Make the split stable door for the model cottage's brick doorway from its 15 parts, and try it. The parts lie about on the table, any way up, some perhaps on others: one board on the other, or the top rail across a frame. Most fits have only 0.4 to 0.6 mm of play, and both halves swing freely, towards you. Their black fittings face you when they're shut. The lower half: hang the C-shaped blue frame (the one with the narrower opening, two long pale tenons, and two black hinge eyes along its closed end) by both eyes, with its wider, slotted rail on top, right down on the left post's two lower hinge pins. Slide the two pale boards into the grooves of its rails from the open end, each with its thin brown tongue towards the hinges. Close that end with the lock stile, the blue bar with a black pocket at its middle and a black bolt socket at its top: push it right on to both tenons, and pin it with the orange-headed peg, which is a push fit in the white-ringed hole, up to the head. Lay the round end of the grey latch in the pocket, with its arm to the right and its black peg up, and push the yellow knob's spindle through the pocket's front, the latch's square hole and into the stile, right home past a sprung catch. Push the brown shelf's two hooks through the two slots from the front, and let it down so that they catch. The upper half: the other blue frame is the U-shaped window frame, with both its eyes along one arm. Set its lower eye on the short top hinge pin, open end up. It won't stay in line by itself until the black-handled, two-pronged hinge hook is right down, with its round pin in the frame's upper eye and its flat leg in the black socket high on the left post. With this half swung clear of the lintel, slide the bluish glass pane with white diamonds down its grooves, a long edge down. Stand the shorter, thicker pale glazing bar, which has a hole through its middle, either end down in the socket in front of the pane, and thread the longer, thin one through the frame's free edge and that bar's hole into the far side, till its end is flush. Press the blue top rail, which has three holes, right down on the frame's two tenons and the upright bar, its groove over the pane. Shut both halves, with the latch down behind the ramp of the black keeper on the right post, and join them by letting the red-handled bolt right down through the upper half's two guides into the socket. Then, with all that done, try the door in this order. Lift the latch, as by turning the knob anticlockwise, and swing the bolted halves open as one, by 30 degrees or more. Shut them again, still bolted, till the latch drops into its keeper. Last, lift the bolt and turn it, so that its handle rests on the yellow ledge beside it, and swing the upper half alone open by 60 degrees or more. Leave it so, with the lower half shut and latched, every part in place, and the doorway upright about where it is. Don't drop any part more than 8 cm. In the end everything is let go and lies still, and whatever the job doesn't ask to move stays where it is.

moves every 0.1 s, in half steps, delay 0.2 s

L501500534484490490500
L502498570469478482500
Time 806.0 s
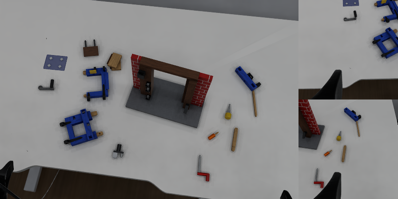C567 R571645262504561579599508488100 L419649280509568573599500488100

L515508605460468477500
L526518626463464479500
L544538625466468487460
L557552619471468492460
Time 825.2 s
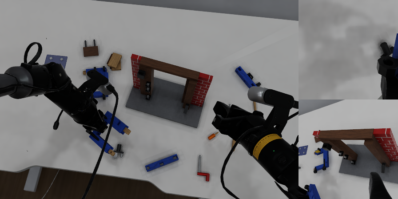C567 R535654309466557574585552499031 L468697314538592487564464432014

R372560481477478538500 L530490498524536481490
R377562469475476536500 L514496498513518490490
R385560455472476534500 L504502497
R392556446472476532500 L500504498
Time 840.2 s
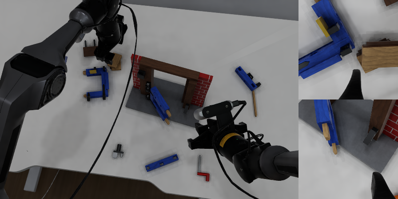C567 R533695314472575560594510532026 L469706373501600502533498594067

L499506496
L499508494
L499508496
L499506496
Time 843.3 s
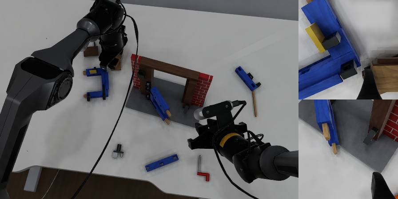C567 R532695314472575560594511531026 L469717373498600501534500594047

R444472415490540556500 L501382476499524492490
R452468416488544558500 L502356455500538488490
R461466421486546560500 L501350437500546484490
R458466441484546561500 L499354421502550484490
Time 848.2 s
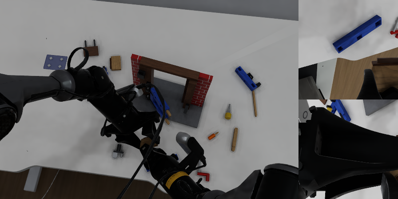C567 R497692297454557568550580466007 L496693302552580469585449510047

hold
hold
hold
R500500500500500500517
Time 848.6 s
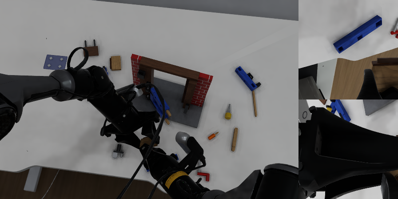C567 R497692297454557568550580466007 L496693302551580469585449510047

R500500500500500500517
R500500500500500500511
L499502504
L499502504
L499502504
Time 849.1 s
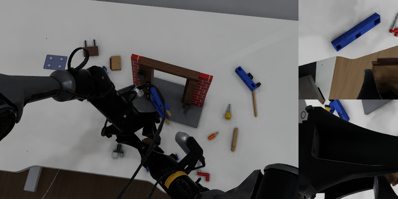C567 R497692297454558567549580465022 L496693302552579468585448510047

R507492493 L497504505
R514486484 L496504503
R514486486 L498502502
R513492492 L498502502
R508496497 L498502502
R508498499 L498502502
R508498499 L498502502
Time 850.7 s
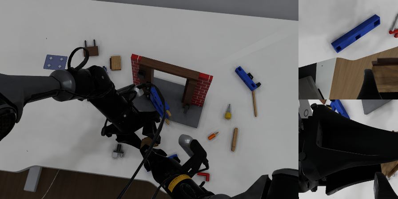C567 R498691295454558567549580466022 L496693302552579468585448510047

R489506512
R491504507500500502478
R491502505500500502478
R493502505500500502492
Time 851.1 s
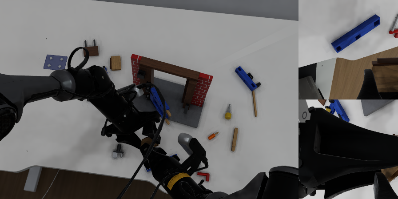C567 R498691296454557568550580466009 L496693302552579468585448510047

R493504505498500500495
R495502505498500502495
R496502503498500500495
L502498498
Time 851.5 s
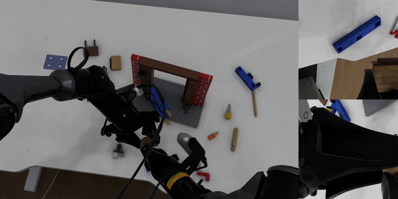C567 R497692297454557568550580466006 L496693302552580469585449510047

L501498496
L503498495
L503498495
L503498495
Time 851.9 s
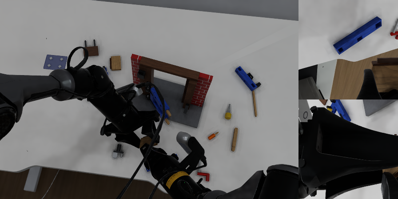C567 R497692297454557568550580466006 L496693303551580469585449510047

L503498495
L503498495
L503498495
L501498496
L502498498
L504498497
L502498498
L502498498
L502498498500500498514
L502498498500500498512
L502498498500500498507
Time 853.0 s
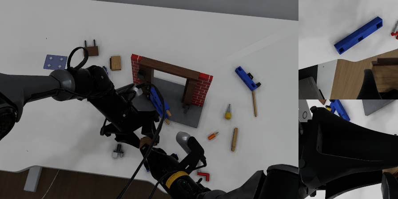C567 R497692297454558567550580465006 L496694302551580469585449510050

L494502503
L494502503
L494502503
L485488510
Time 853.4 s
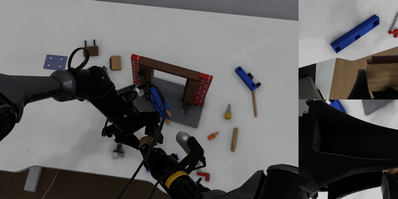C567 R497692297454558567549580465006 L497693302552579468585448509058

L476476517
L464470531503494504500
L456468545503490506500
R516512512514488482494 L441484569503480506500
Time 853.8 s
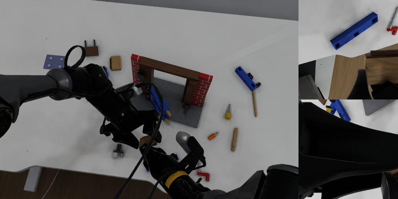C567 R497692297454558567549580465007 L495691302553578468584447510058

R532522524525476464494 L433496586503470506500
R545530534533466449494 L433504586503470504500
R553536533536462442494 L438506575503472504500
R554538529536460440494 L459506550503482504500
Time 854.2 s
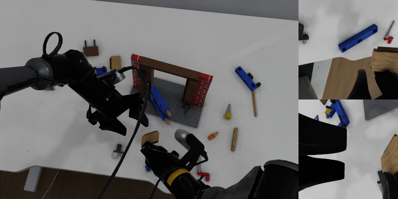C567 R500694300456557569563574479007 L485687313556579475583448522058

R556538525534458441494 L478504529503492504500
R555536521532456441494 L488504516
R555536517532456439494 L492504513
R554538511530454441494 L492504513
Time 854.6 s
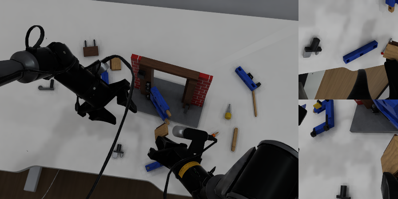C567 R507699305459558570584554505007 L481687318558579479581448528058

R556538508530452441494 L492504513
R549534507525456446494 L493504511
R542530508523458450494 L495504507
R519520518514472470494 L497504505
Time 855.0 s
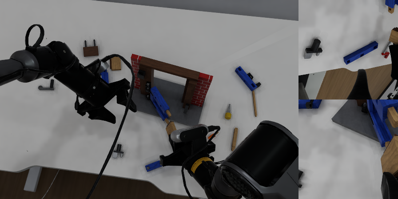C567 R515704308460560569592521534007 L480687318557579479581449527058

R498510527508486485495 L498504502
R491504519501494496495
R493504511
R500504502
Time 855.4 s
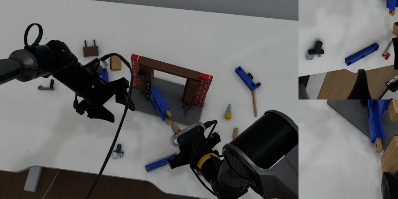C567 R518707311460561568587502549007 L480687319557580480582449527058

R502504500
hold
hold
hold
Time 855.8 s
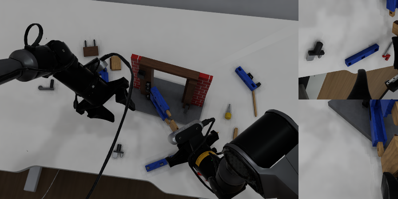C567 R517707312460561568587502550007 L480688319557580480582449528058

hold
hold
hold
R497500506
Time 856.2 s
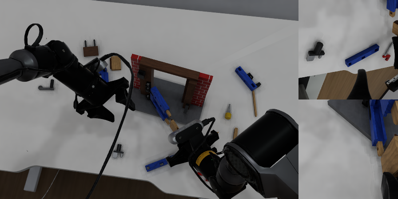C567 R517708312460562568587502550006 L480688319557580480582449528058

R493500511
R490498516
R490498517
R490496517502502500495
R488494518
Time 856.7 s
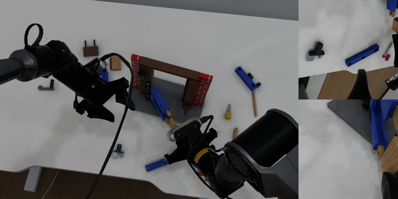C567 R516708314460562568587502549006 L480688319557580480582449528058

R492496513
R493496511
R495496507
R495498507
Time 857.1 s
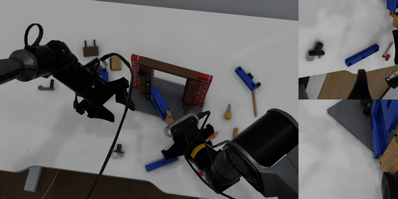C567 R514708316460561568587502549006 L480688319557580480582449528058

R495496507
R495496509
R495496507
R497496508
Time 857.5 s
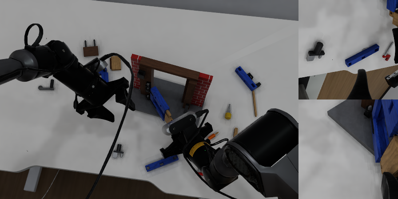C567 R514708317460562568587502549006 L480688319557580480582449528058

R497496506
R499496504
R501496504
R500496502
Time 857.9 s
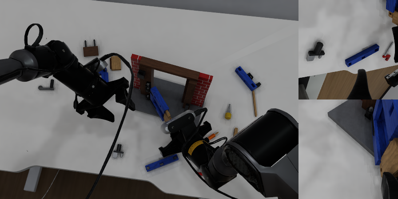C567 R513708318460562567587502550006 L480688319557580480582449528058

R500496502
R500496502
R498496502
R498496500
R498496500
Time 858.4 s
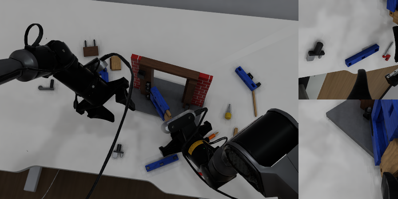C567 R513708318461562568587502549006 L480688319557580480582449528058

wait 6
R495498509
R490498517500498500495
R485498524
R483498527
R486498528500496500495
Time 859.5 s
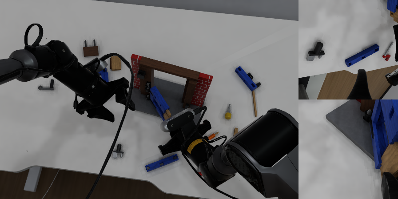C567 R513707319461562568587502549006 L480688319557580480582449528058

R486498530
R489498522
R494498513
R497500506
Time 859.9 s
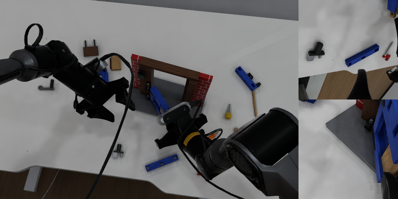C567 R510707324460562567587502550006 L480688319557580480582449528058

R499502504
R499502504
R499502504
hold
hold
